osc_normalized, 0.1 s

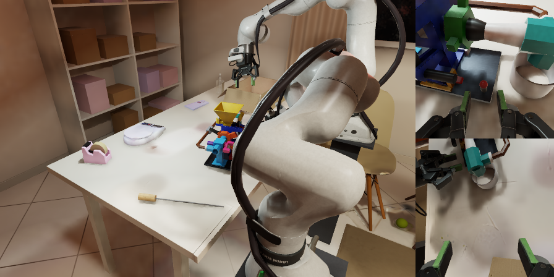R 496 -323 206, -27 46 -85, 96 1 -29, 86. L 349 -100 46, 76 41 -51, 47 -88 0, 36. Camera -104 936 642, 49 -73 -48, -83 -55 -1

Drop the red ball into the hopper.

[0.000, 0.000, 0.000, 0.000, 0.000, 0.000, -1.00, 0.023, 0.013, -0.013, -0.004, -0.015, -0.007, 0.35]
